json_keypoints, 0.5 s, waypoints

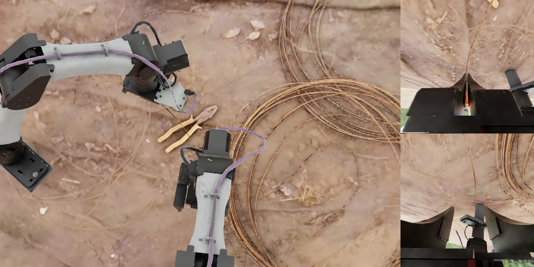R 191 -141 383, -12 12 -98, 49 -85 -17, 69. L 325 182 367, 1 7 -100, -95 -30 -3, 1. Camera 68 -258 1570, 22 19 -96, 65 -76 0
{"right": {"points": [205.6, -155.8, 501.1, 168.6, -102.7, 390.6, 212.6, -179.0, 375.4]}, "left": {"points": [324.2, 173.2, 486.3, 314.8, 178.4, 366.3, 335.0, 184.9, 366.8]}}

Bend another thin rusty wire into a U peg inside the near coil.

{"right": {"points": [206.5, -154.2, 480.4, 173.4, -98.3, 370.0, 216.9, -175.5, 354.5]}, "left": {"points": [324.2, 170.8, 494.3, 315.5, 176.7, 374.4, 334.8, 181.8, 374.9]}}
